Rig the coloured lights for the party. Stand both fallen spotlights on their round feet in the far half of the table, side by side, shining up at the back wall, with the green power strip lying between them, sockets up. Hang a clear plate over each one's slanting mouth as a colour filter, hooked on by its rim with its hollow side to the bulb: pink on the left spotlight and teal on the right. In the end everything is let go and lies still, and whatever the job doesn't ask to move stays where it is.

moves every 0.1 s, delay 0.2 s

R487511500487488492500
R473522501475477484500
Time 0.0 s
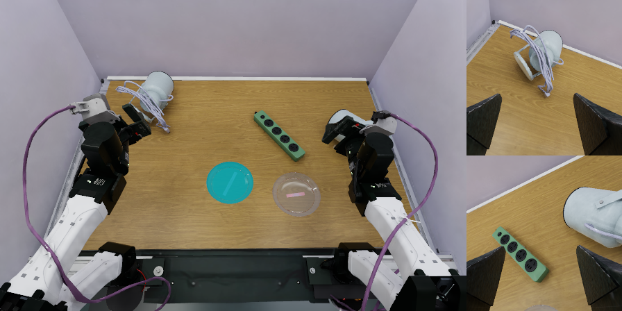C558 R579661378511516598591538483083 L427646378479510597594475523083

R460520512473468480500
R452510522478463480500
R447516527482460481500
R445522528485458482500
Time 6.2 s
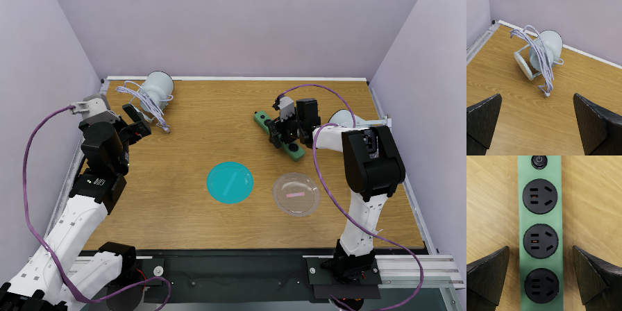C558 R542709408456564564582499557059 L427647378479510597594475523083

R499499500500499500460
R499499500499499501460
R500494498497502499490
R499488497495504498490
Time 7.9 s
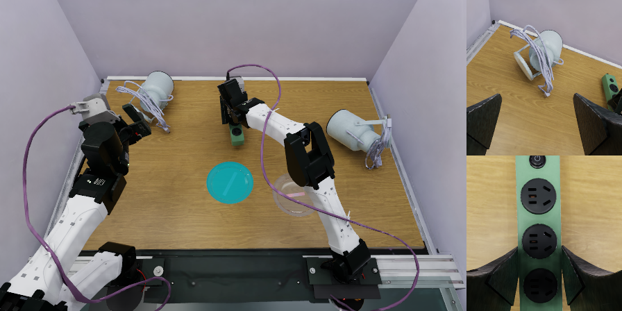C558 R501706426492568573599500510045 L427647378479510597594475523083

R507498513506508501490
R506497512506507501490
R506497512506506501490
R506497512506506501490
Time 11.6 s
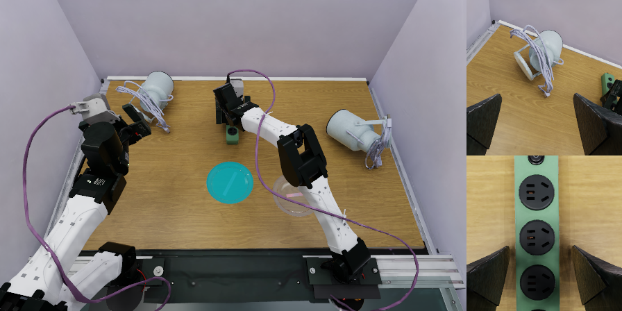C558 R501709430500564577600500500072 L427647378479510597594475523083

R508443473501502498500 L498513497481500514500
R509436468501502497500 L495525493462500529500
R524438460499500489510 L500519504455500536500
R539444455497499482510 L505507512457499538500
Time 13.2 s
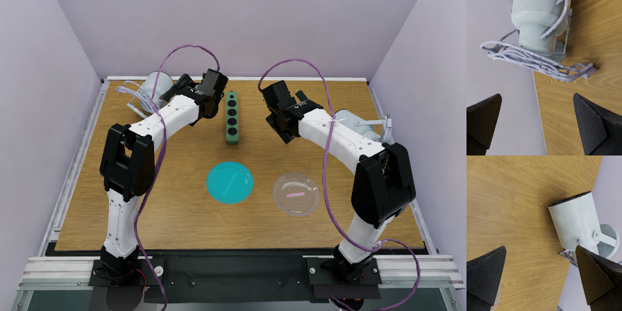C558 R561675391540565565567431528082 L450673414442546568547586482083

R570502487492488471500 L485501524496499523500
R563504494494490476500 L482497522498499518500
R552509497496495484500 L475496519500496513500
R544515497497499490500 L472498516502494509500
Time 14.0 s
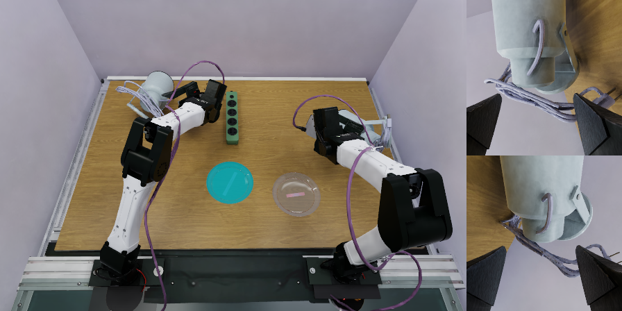C558 R598681379559557557532419549082 L444685426432535564516593466083

R500503502 L496491500503497503500
R500503500 L496492499503497503500
L497493499502497503500
L498494499502498502500
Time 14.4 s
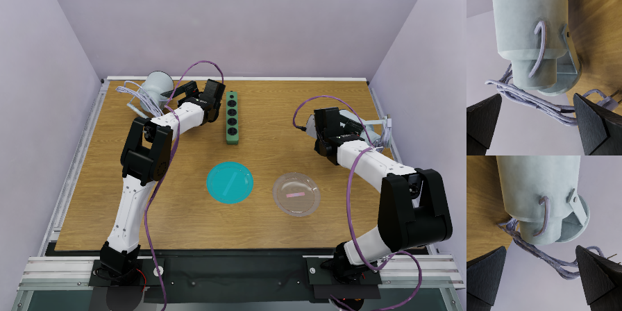C558 R598681380558556559531418548082 L443685426431534565515593467083

L499496499
L500498500
hold
hold
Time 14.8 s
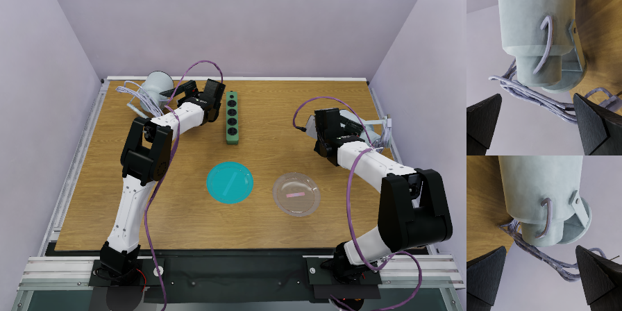C558 R598681380557557559531418548082 L442684426429531564513594469083

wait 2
L495503503498496502500
L489506504497491504500
L486509507496489504500
L481515504494488505500
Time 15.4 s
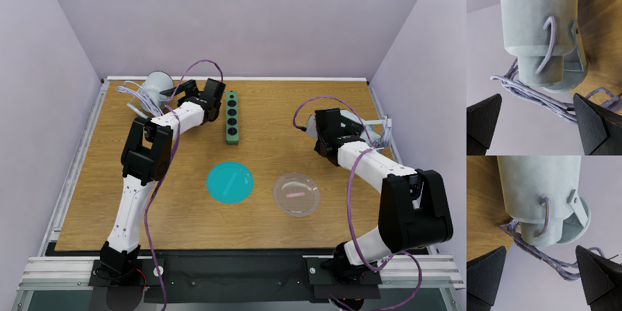C558 R598681380557557559531418548082 L443683427429530563513595470083

L480515503494490504500
L483512504496492503500
L485508501497495502500
L486506499498496502500
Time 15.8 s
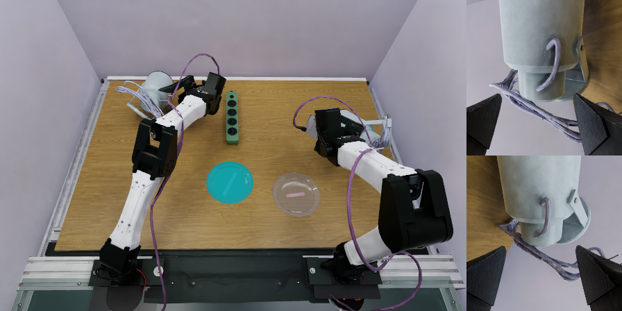C558 R598681380557557559531418548082 L440685432422529556514595471083

L488505496498497502500
L491505496498498502500
L493505496498498501500
L495505496497499501500
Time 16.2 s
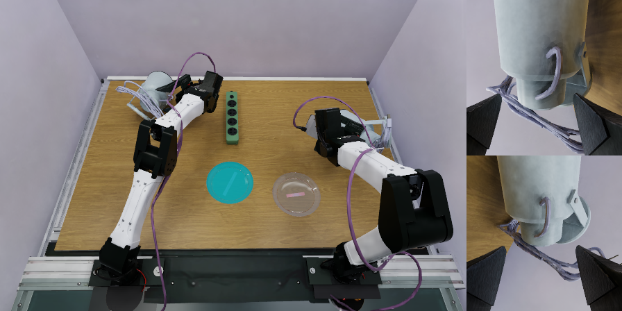C558 R598681380557557559531418548082 L437686433421528554514595472083

L496505496497499501500
L496505496497499501500
L496505496497499501500
L496505496
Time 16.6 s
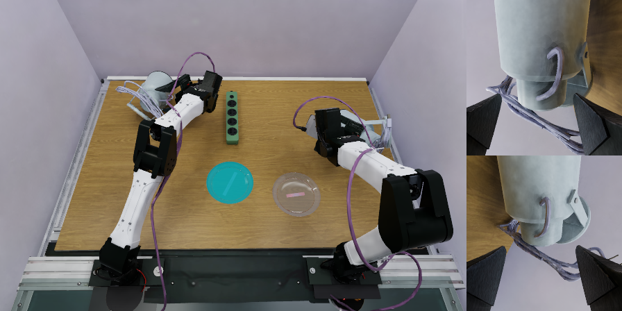C558 R598681380557557559531418548082 L437686433420528554514595472083

L497504497
L498504498
L500502499
L500502499
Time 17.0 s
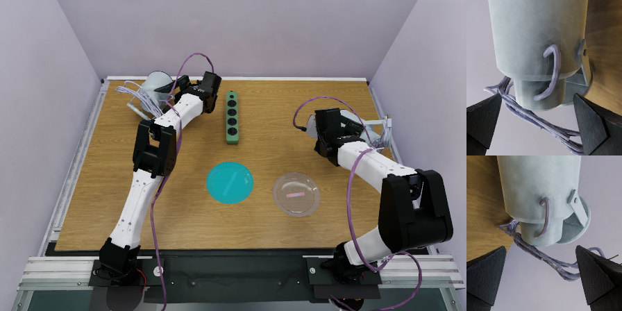C558 R598681380557557559531418548082 L436686433420529553514594470083

hold
hold
L501499501
L501497501
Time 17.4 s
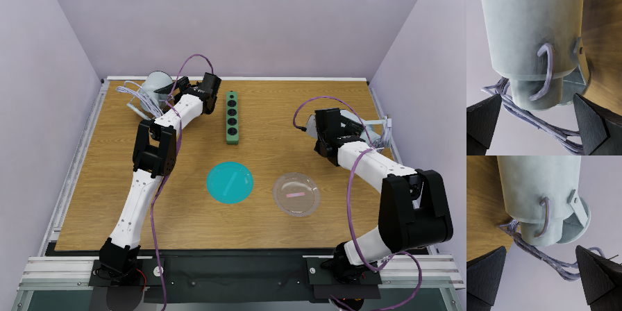C558 R598681380557557559531418548082 L435687432420529552514594469083

L501497501
L501497501
L501497501
L501497501
L501498501
L501498501
L501498501
L501498501
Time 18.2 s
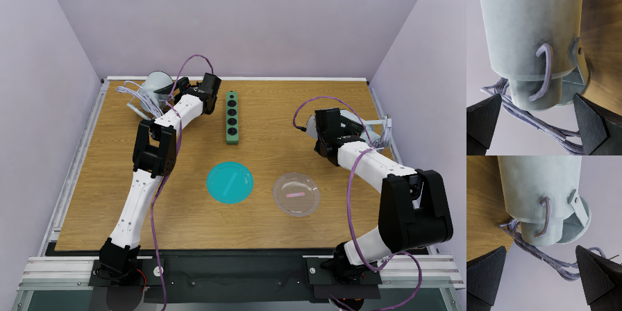C558 R598681380557557559531418548082 L435688432420529552514594469083

L501498501
L497498501
L493499502
L493499502
L493499501
L495494501
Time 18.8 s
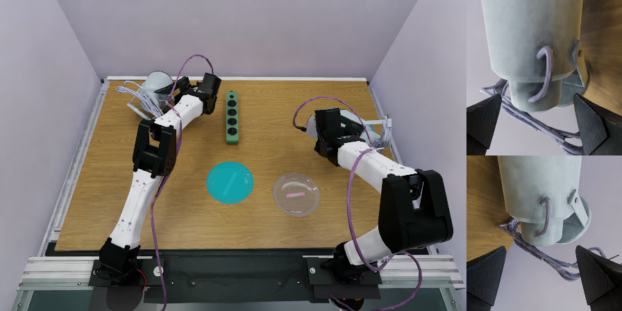C558 R598681380557557559531418548082 L435688432420529552514594470083

L497493500
L498494500
L497494499
L494494502501501500500
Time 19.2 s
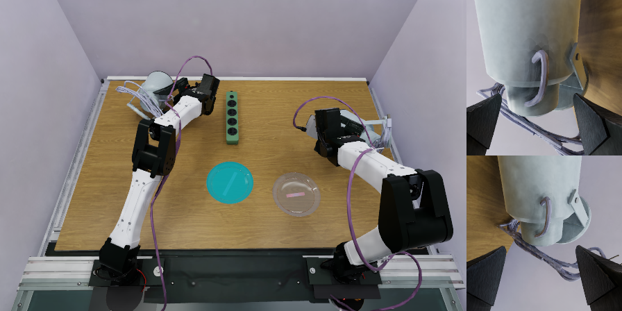C558 R598681380557557559531418548082 L434689433420528552514594470083

L491493504
L489490505503501499500
L486490507504500498500
L486492506503501498500
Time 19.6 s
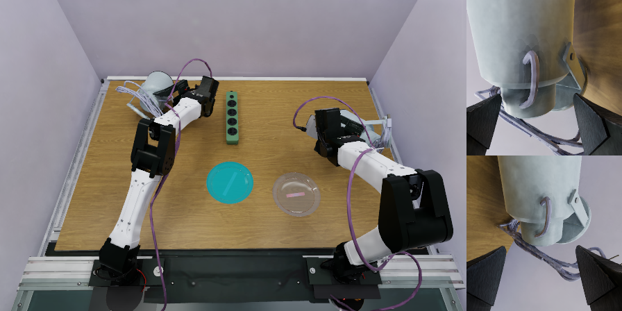C558 R598681380557557559531418548082 L433690432419528552512594468083

L488493506503501497500
L492494505502502497500
L495494505502502497500
L496494505502502497500
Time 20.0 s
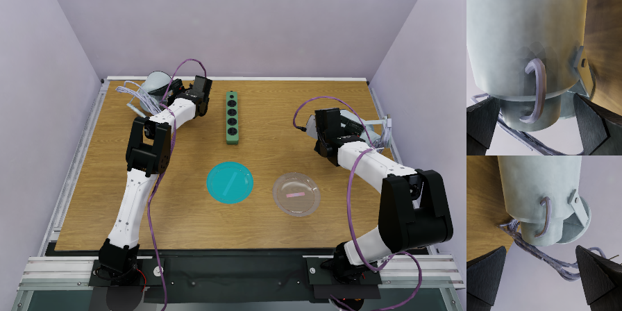C558 R598681380557557559531418548082 L428690433418526551511594469083

L495495504502502497500
L496494504502502497500
L497494504502502496500
L499494504502502496500
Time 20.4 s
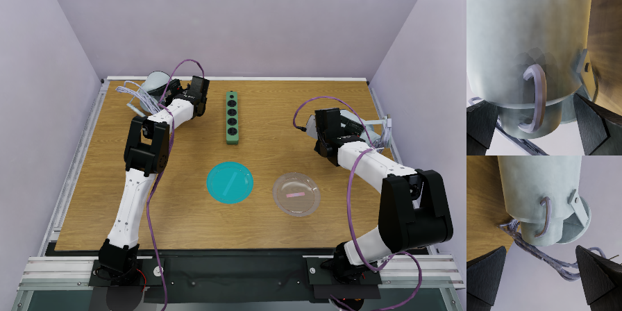C558 R598681380557557559531418548082 L426690433418526551511595469083

L501494504501503496500
L503494504501503496500
L503494504502503496500
L503494504502502497500
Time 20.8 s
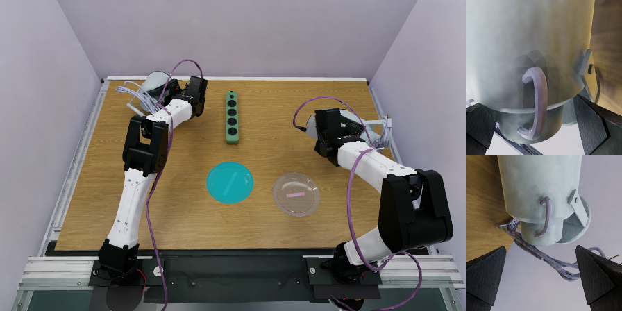C558 R598681380557557559531418548082 L425690433418526550511594469083

L502495503501502498500
L501498502
hold
hold
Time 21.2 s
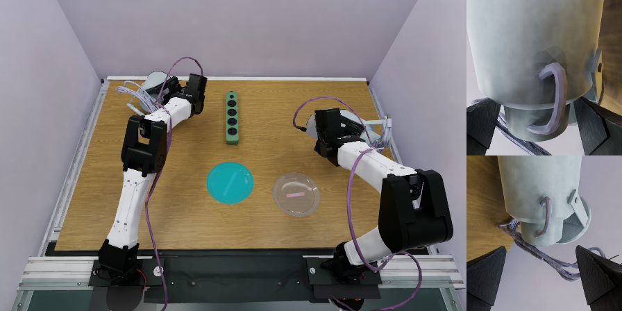C558 R598681380557557559531418548082 L426689434419528552513595470083

hold
hold
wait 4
L500501499500499500460
L500501499500499500460
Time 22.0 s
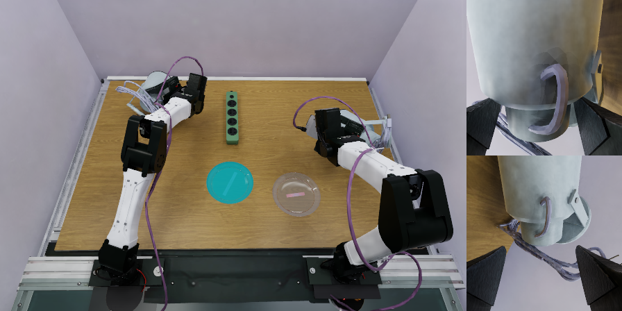C558 R598681380557557559531418548082 L426689434420528553513594470083

L500501499500499500460
L499499499501499501460
L499499499501499501460
L499499499501499501460
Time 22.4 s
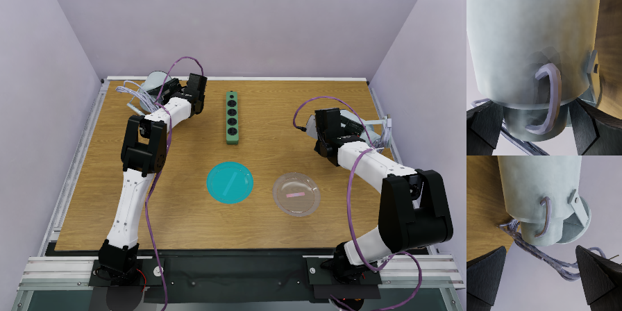C558 R598681380557557559531418548082 L426689434420529553514594469070

L501490499504499498490
L503481500507500495490
L511472501516501488490
L519462502525502482490
L530458502535503475490
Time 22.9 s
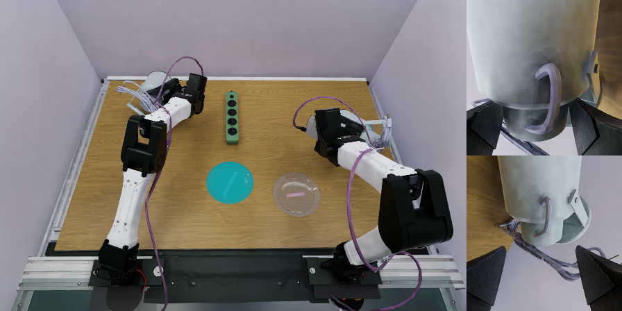C558 R598681380557557559531418548082 L426689434420529553515594470070

L538454502543504471490
L548456501548504469490
L554458500551505467490
L553463498551504466490
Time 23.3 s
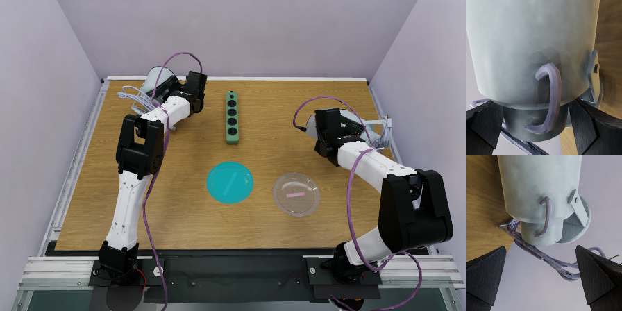C558 R598681380557557559531418548082 L430687432427533560532594488070

L550467497550504465490
L544472495547503465490
L541474495546503464490
L537479495541503466490
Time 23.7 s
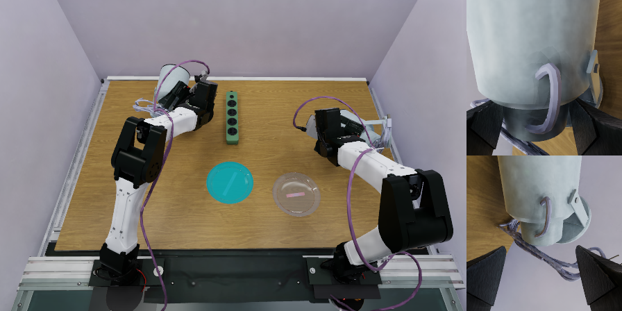C558 R598681380557557559531418548082 L444688427438530573556582514070

L535485495537504468490
L530490498530504474490
L525496500524504479490
L521498503517504485490
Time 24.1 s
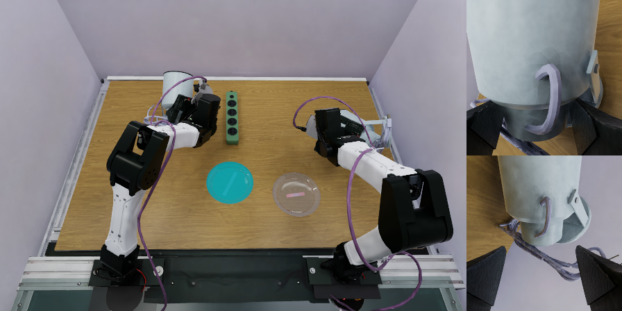C558 R598681380557557559531418548082 L450692421445525580573561532070

L518501504511505490490
L516505504507505494490
L515510503504505496490
L515509504504505497490
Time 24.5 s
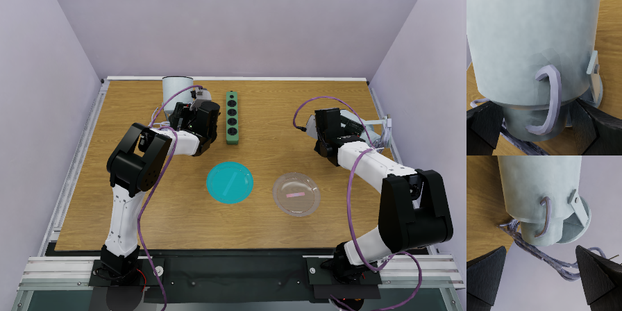C558 R598681380557557559531418548082 L452694419446521582578549538070

L515508504503505497490
L515508504503505497490
L515508504503505497490
L515507504503505497490
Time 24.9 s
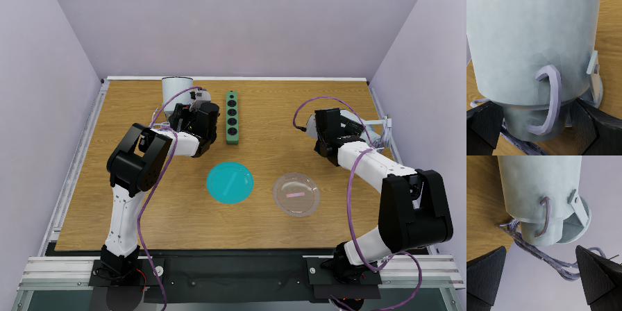C558 R598681380557557559531418548082 L452695419447521582579548539070

L515507504502505498490
L514507504502505498490
L511506503501504499490
L506505502500503499490
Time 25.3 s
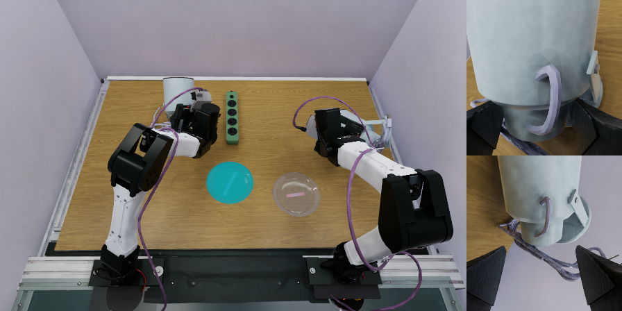C558 R598681380557557559531418548082 L453695420448520583580546539070

L504505501
L502505501
L502505500
L502505500
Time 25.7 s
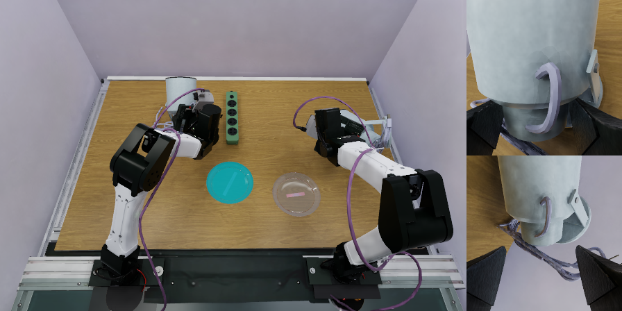C558 R598681380557557559531418548082 L455695420449519584580545538070

L502505500
L501505500
L502505500
L501504500
L501504500
L501504500
L501504500
R507502506501499500500 L504502498499501499514
R514504510502498500500 L506499496499501499512
R519507512502498500500 L505500496499501499512
R519513511500496500500 L501498494498499502500
R514517509498495500500 L498498495497499504500
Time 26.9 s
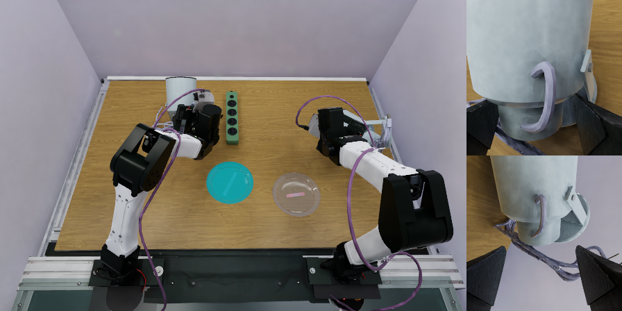C558 R602680381559555559532417546082 L456695420451519585583542537081

R510518507497495500500 L497498495497499505500
R504514507497495500500 L497498494497499505500
R500510507498495501500 L497498495497499505500
R496509506498495501500 L500494489496498505500
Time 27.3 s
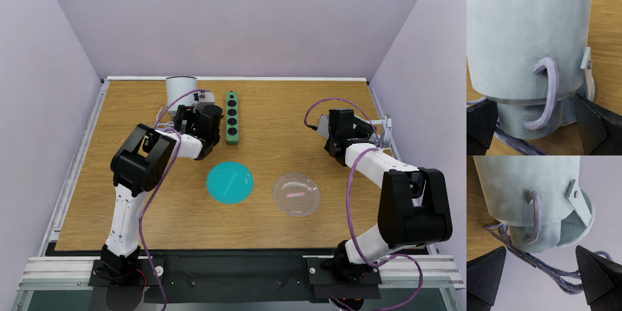C558 R608683381560555558532417545082 L457696420452519586583541537082

R496508505499495501500 L503489484496496505500
R496508505499496501500 L507485479496496504500
R497508505498496501500 L510481476497496503500
R497507504498496501500 L512477472499496501500
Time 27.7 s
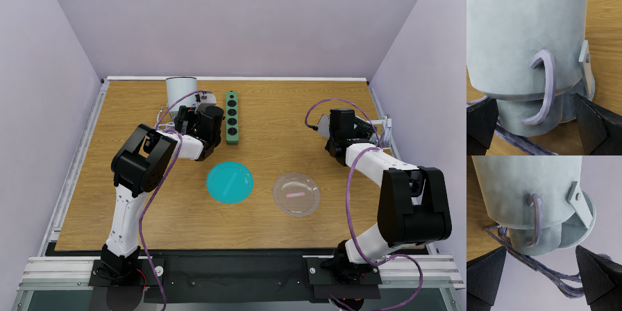C558 R608683382560555558532417545082 L458696419452520585582543536083

R498505502498497500500 L512475469500496499500
R499502501 L511473467502497495460
L511472466503497492460
L512474469504499486460
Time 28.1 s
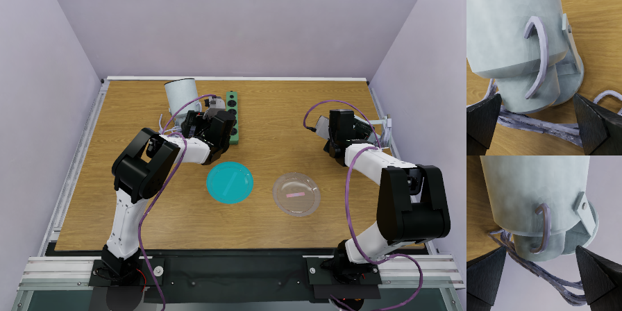C558 R608685383558556559531418548082 L466695411454524586583545532079

L521474473505502479460
L525474470504504474480
L528476466503505470489
L534479458500506464500
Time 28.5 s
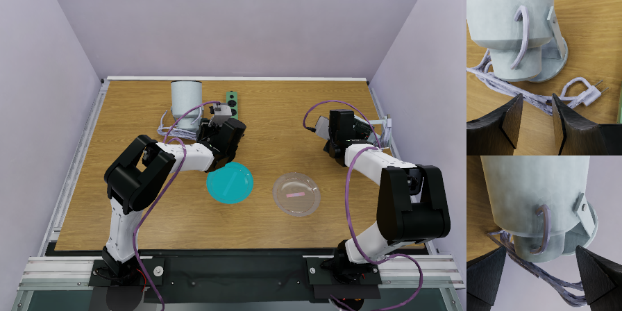C558 R607685383557556560531418548082 L475693401462530588590534527028

L540481452498507460500
L544484444494507456500
L545486440490507454500
L544488436486506454500
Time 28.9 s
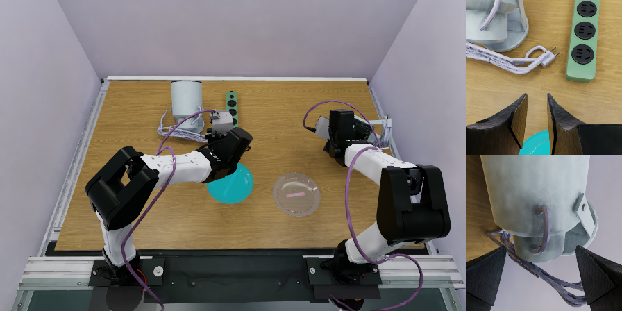C558 R607685383557556560531418548082 L488690387485542589599502516022

L543489434483505454500
L540491433479503456500
L539493432476502457500
L539493434474500457500
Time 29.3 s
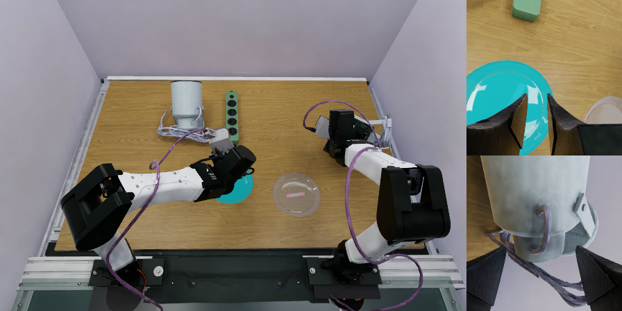C558 R607685383557556560531418548082 L504690365516556581592461509022

L540493436473499458500
L541495445474497461500
L543495455475495462500
L540499474481493469500
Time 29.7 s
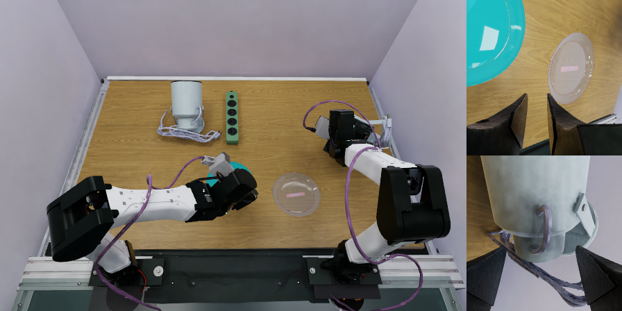C558 R607685383557556560531418548082 L516695340542567561573435521022

L537507488486493476500
L527517503493493486500
L518520511498494493500
L511508515502495496500
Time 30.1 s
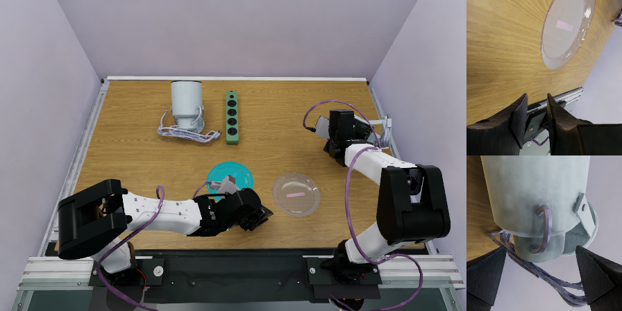C558 R607685383557556560531418548082 L527700327557568546556427539022

L508496516505496496500
L505487516506496496500
L505485515506497496500
L503487515506497497500
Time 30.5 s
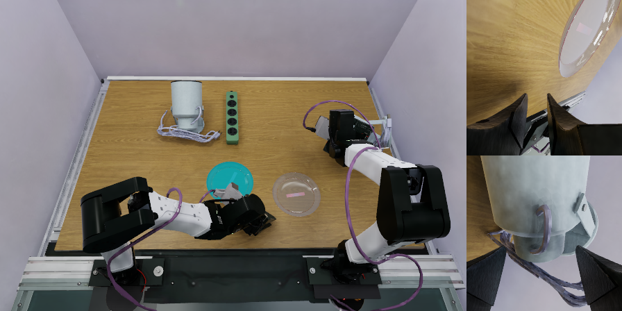C558 R607685383557556560531418548082 L529707326557569544554428544022

L502488515506497497500
L502488514505497498500
L501490512505497499500
L500492510504498500500
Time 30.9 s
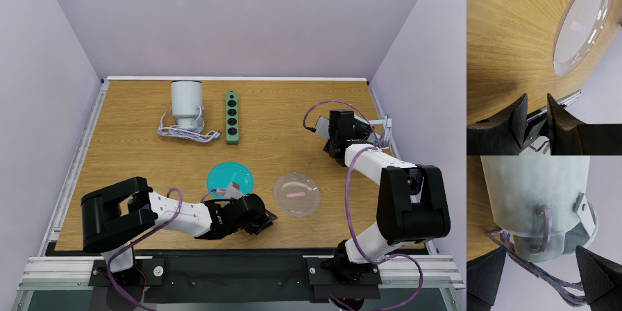C558 R607685383557556560531418548082 L530706326559568545552426543022

L501493509503498499500
L501493507
L502493504
L503494501
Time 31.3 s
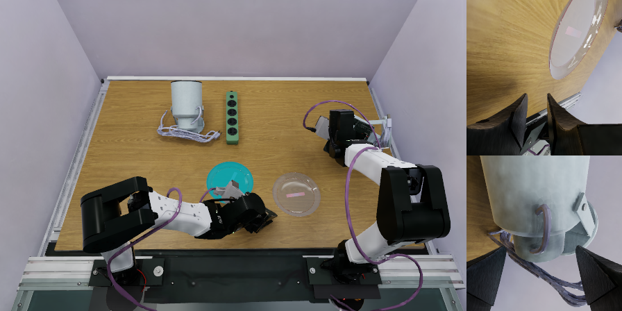C558 R608685383558556559531418548082 L530706328557567548552425542022

L503495500
L502496499
L501497499
L500498499
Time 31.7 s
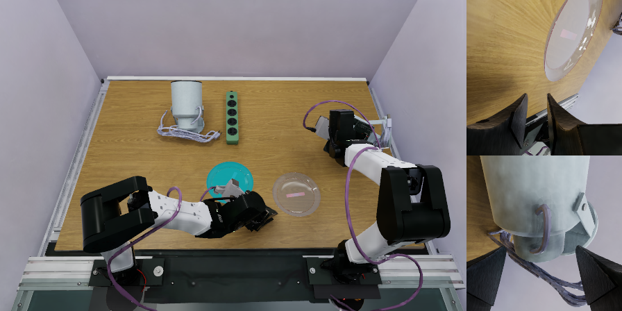C558 R608685383558556559531418548082 L530705329558566549551425542022

L500498499
hold
hold
L500502499
